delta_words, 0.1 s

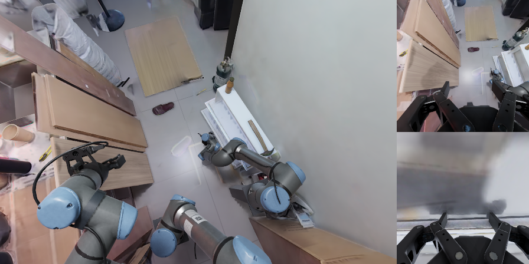R 178 1842 455, 39 90 18, -42 0 91, 88. L -341 662 80, -17 88 44, 95 2 33, 87. Camera 1847, 0 96 28, 100 0 0

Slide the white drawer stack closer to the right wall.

R right 5 up 1 away 2 cw 1 close 1 L open 1
